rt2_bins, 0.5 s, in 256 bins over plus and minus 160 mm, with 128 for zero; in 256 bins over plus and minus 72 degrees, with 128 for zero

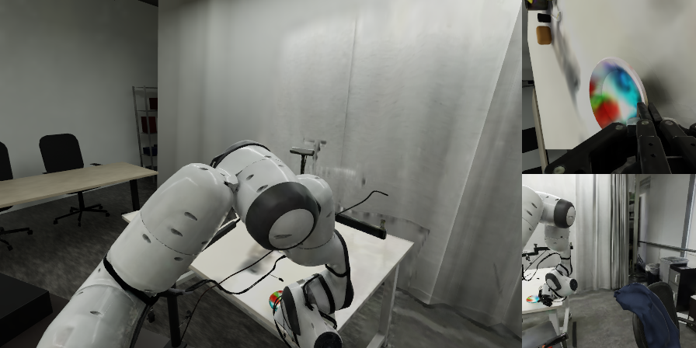R 503 -175 35, 74 46 -48, -39 -29 -88, 4. Camera -262 -370 722, 91 34 -25, 35 -94 0

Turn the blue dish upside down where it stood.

0 144 134 150 90 94 152 255
